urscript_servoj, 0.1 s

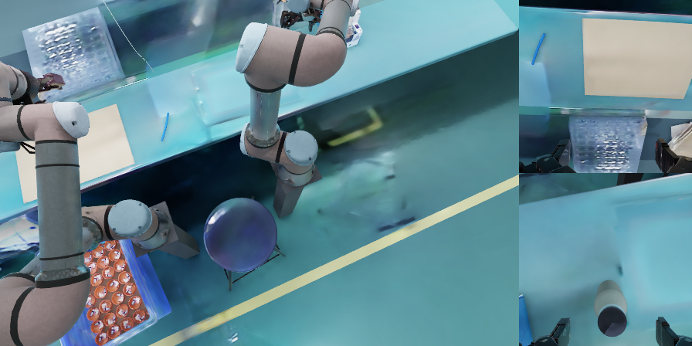R joints 50 -85 106 -110 -90 -27, 469 -520 931, -1 0 -100, 22 98 0, 87. L joints 72 -126 111 -102 -81 -15, 375 360 1177, 48 1 -88, 0 100 1, 88. Camera -340 4 1962, 30 -13 -95, -40 -92 0
servoj([0.8746, -1.4792, 1.8522, -1.9277, -1.5725, -0.4649]) # right
rq_move(1) # right
servoj([1.2574, -2.2032, 1.9396, -1.7796, -1.4120, -0.2703]) # left
rq_move(0) # left

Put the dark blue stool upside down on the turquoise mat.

servoj([0.8742, -1.5009, 1.8090, -1.8656, -1.5725, -0.4652]) # right
